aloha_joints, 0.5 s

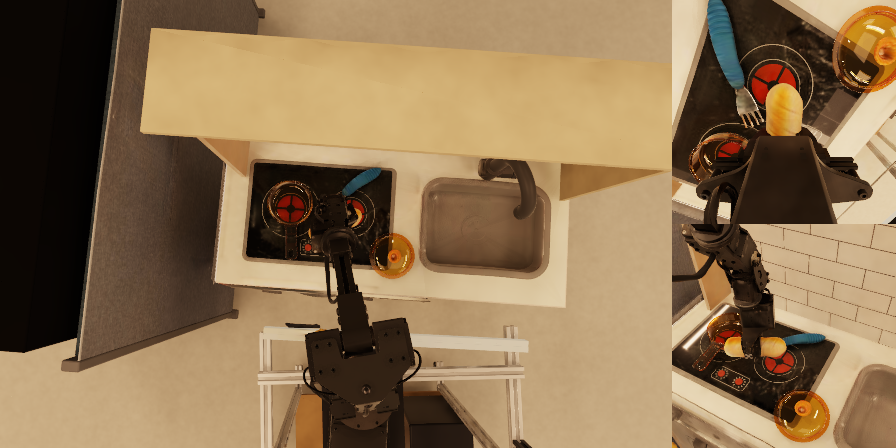R joints 13 18 35 1 35 73, 264 61 61, 0 0 -100, -88 -47 0, 24. Camera 196 49 914, 8 1 -100, 7 -100 -1
[0.228, 0.312, 0.617, 0.025, 0.617, 1.275, 0.43]

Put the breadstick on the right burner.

[0.102, 0.425, 0.563, 0.041, 0.568, 1.269, 0.24]
